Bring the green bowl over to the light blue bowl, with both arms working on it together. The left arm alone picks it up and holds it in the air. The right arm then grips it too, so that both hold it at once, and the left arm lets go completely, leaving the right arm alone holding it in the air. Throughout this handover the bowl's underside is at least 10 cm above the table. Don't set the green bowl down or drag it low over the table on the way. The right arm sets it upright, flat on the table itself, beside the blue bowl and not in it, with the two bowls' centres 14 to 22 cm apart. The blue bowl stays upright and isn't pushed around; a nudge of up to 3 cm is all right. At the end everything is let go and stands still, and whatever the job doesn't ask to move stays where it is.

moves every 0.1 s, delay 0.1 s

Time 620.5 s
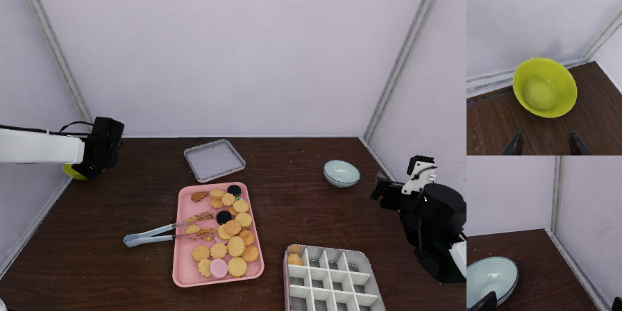C539 R609608360531511594595497469095 L384620388430551550539469587041

L486508492496470490500
L486506488495477494500
L485506485495479494500
L486506484495480494500
L488504490496481493500
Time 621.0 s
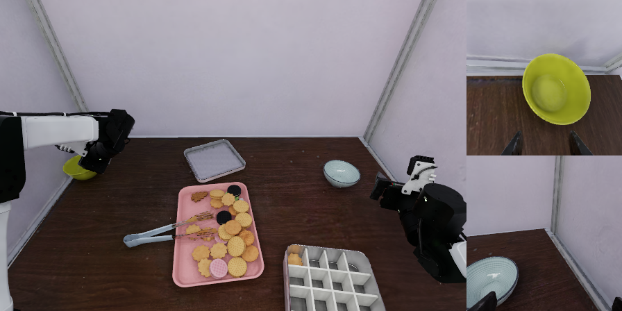C539 R609608360531511594595497469095 L383623389426561529510467594041

L489505492496481492500
L489507488495481492500
L489507487495481491500
L492505486495486494500
L494503485495491497500
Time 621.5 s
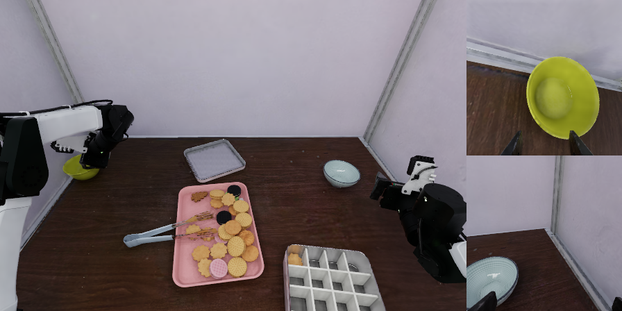C539 R609608360531511594595497469095 L380625391429568515487466593041

L496501486495495499500
L497499490496497500500
L497498492496498500500
L497498493496498501500
L497498494497499501500
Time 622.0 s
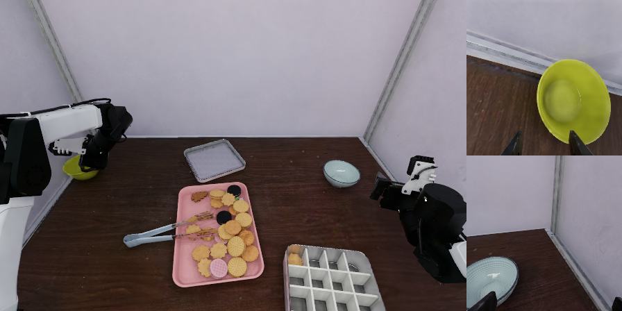C539 R609608360531511594595497469095 L380625389430570510481468593041

L497499496
L497500497
L497500498
L498500499
hold
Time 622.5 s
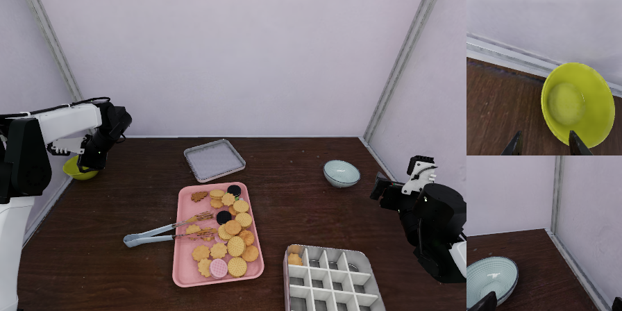C539 R609608360531511594595497469095 L379625387429570508480470593041

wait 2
L490509500
L482517501
L477521501
L482512505
L487507509504501500500
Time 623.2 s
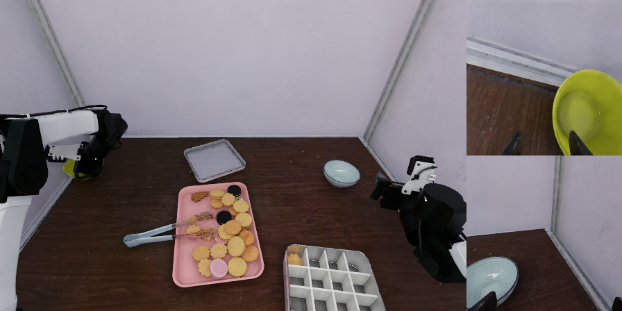C539 R609608360531511594595497469095 L374631385429570504479474594041

L491505510504502500500
L492507508503502500500
L490508506
L491507506
L493506506
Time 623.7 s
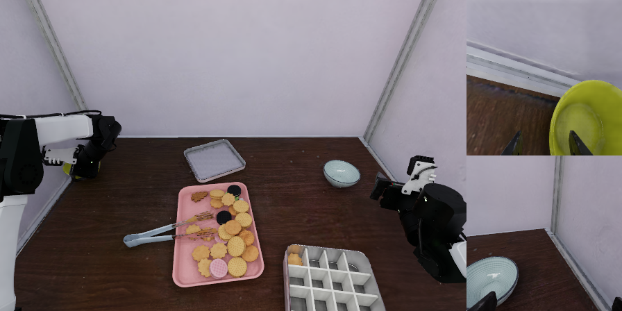C539 R609608360531511594595497469095 L370634386429570505479471593041

L494508505
L494509504
L495509504
L496507504
L498506503
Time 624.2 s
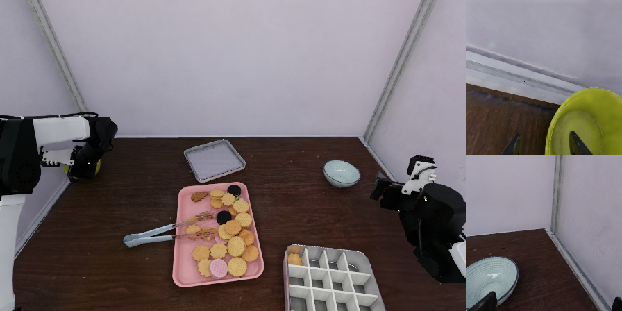C539 R609608360531511594595497469095 L367635387429570506479470593041

L500506503
L500506502
L500506502
L501506502
L501505501
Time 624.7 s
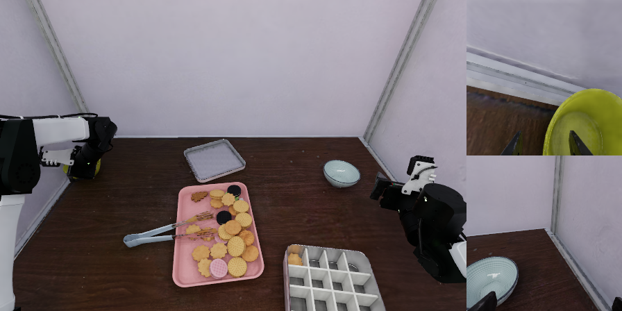C539 R609608360531511594595497469095 L367636388429570507479470593041

L501503501
hold
hold
hold
hold
L500500500500500499460
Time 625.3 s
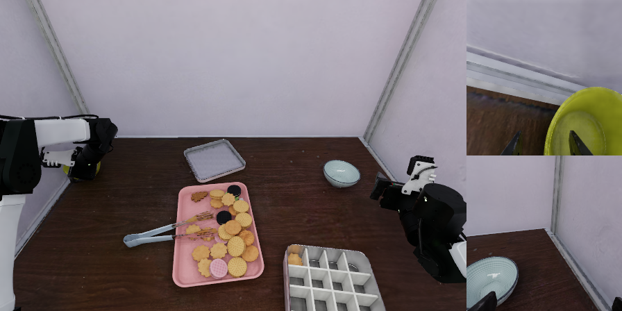C539 R609608360531511594595497469095 L367637388429570507480470593041

L500500500500500499460
L500500500500500500477
L500500500500500500492
L500500500500500500492
L500500500500500500492
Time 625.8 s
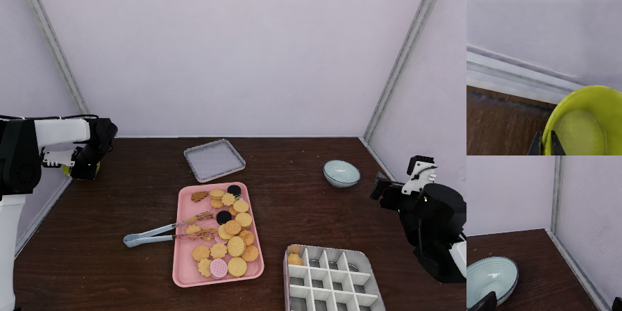C539 R609608360531511594595497469095 L367637388429570507480470593009

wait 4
R494496501498499501460 L501485500
R488492501496497501460 L503470500
R488490501497497501461 L503467500
R485483504498497503485 L507455501
R484484505496498503491 L512449499502501500492
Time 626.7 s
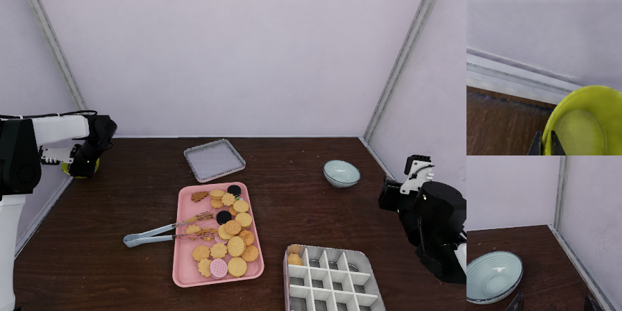C539 R607608359529514595596495472045 L367634388430571506480472594009

R480485505494497504500 L517441497
R486487503496498503500 L514449497
R482486502494498504500 L523447496503509501492
R477487502491497504500 L530446495503516501492
R478485503493497504500 L526451496504516501492
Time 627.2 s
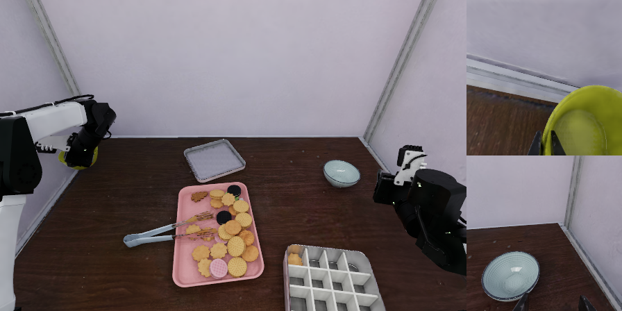C539 R599604361523521595597496478041 L370623388430571506483475595009

R476481503493497504500 L532450498505520500492
R476485501490497504500 L535455501506522500492
R479488500491498503500 L530467501504518500492
R476484501491497504500 L537468503505521500492
R475486500490497504500 L541468504506523500492
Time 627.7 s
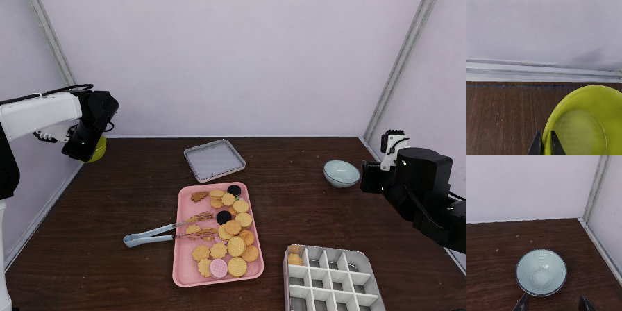C539 R588599363514531594599497486041 L380612385434572521504476597009

R480487500492498504500 L534473501506519500492
R475487501492497504500 L540469502507521499492
R474493500489497504500 L543469504508523498492
R477496501490497503500 L536474503507519499492
R473491501491496504500 L541476502507521499492
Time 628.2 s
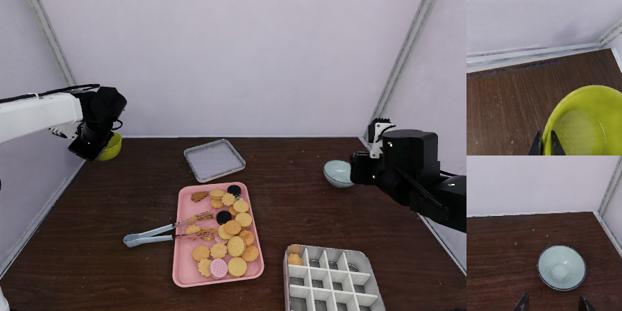C539 R578594364507541591600500493041 L392609384441573535527477593008

R471492501490496504500 L545477503507522498492
R474493500491496504500 L537480502507518498492
R469491501491495504500 L542478502507521498492
R469493500489495504500 L545478502508523498492
R473493500491496504500 L538479502507519498492
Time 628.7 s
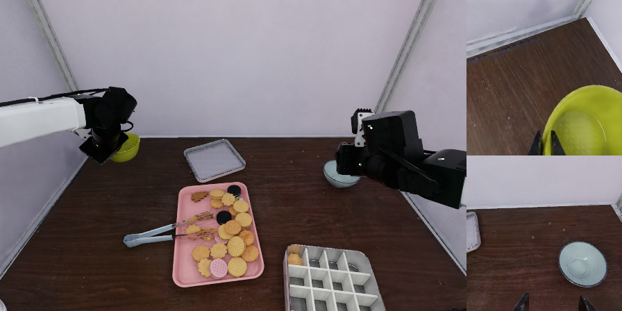C539 R568591365500550586600502498041 L404608383451574547548477585008

R469493501491495505500 L544478502508521497492
R469495499489494505500 L547477503508522496492
R474494499491495504500 L539479502508518497492
R469493500491494505500 L544478501508521496492
R467494498490494504500 L547478501508523496492
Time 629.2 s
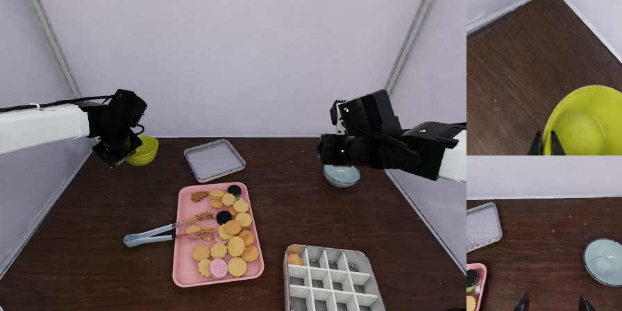C539 R557589366492559580600506505041 L418608382465574557567477571008

R472494499491495504500 L540478500508519496492
R468494500490495504500 L545477500508521496492
R468496498489495504500 L549476500508523495492
R472495498491496504500 L541477500508519496492
R468497498490494505500 L546477499507522495492
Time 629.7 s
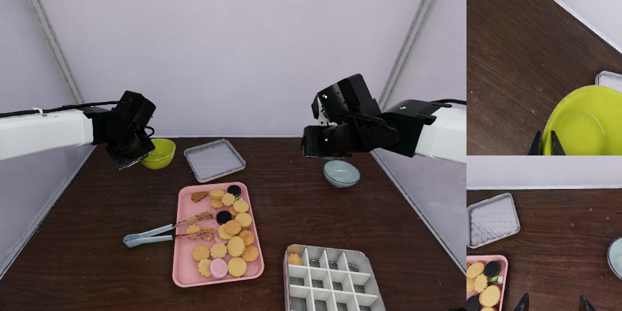C539 R545587368484566573599511511041 L430608381480575563581477554008

R468498497489494504500 L549476499507523495492
R473496498491495504500 L542476499507520495492
R468496498490494504500 L547476498508522495492
R467499495489494504500 L551476498508524494492
R472496497491495504500 L543476499508520494492
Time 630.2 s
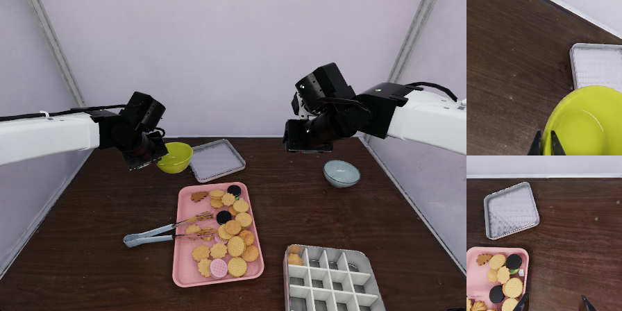C539 R534587369477573564597516517041 L443608380495576565591477534008

R468499497490494504500 L548477498507522494492
R467500495488494504500 L552477498507524494492
R472497497490495504500 L545477499507520494492
R471499495490495504500 L549477500507521494492
R475502492489495502500 L548477502507520494492
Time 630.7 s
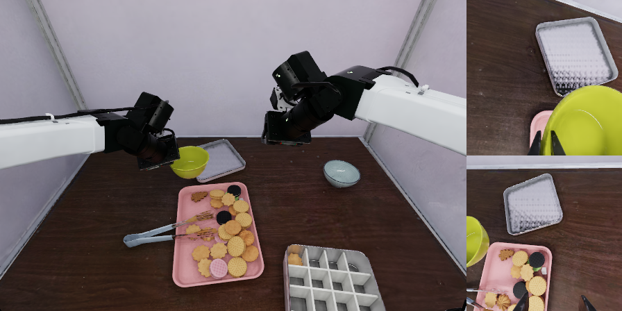C539 R522586371469577555595522522041 L455608377512576563596475512008

R474499494490495503500 L549477504507520493492
R480500494492496502500 L541477504507516493492
R486502492493497501500 L537477503507514493492
R489501493494497501500 L534476503507513494492
R487498495495498502500 L535475504507512493492
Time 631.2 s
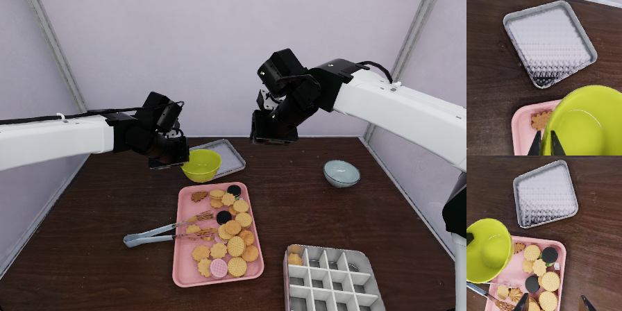C539 R515587371466581547594525525041 L464608376523577560597475496008

R488498496495498502500 L534476504507511493492
R489499495495498502500 L531477503506510493492
R490499494495498502500 L529478503506509494492
R491499494496498501500 L529477503507509494492
R490499495496498502500 L528478502506509494492
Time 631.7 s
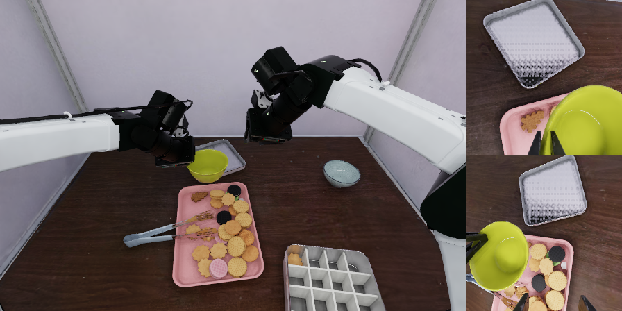C539 R511587372463582543593528526041 L470608376529576558596474487008

R492499495497499501500 L526478501506508494492
R494499495497499501500 L523478503506506494492
R496499495 L520478503506505494492
R497497495 L519478503506504494492
R497497496 L518479503506504494492
